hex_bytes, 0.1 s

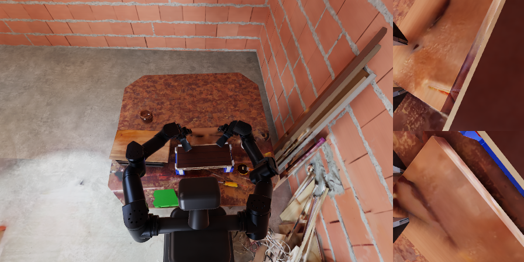R 179 1288 725, -16 90 40, -79 -36 50, 54. L -82 1288 709, 21 89 41, -87 37 -34, 55. Camera 1328, -1 87 50, 100 1 0

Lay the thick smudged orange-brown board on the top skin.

7EB81A7B58008008007EB7ED7E27BC8008008007D3
